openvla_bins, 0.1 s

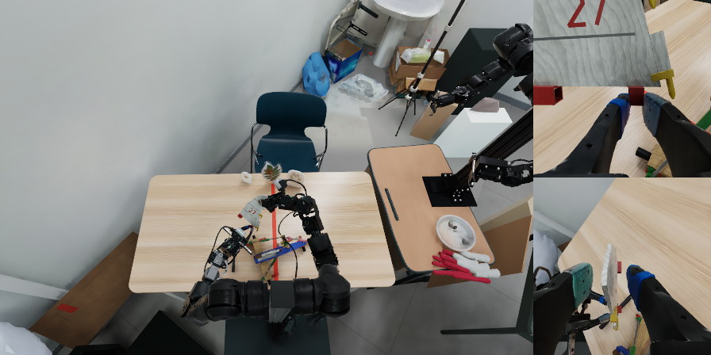R -22 95 1161, -87 -4 50, 49 -25 84, 27. L -69 221 1221, 62 -54 57, 75 63 -23, 11. Camera 1329, 1 -50 -87

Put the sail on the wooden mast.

127 128 127 128 127 127 76 128 128 128 128 128 128 0
